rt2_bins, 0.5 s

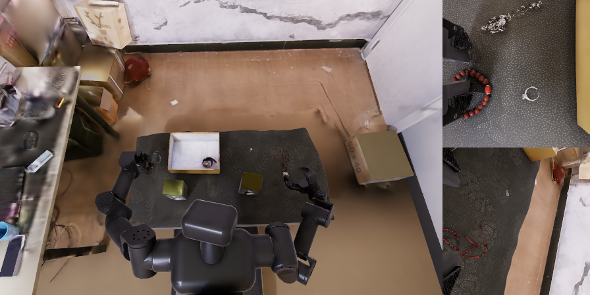R 377 -438 173, 75 33 -58, 41 -91 1, 82. L 494 430 20, 14 1 -99, -99 0 -14, 25. Camera 62 -24 1437, 35 -2 -94, -3 -100 1

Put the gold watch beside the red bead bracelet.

0 128 128 128 128 128 128 0 128 115 183 122 128 136 164
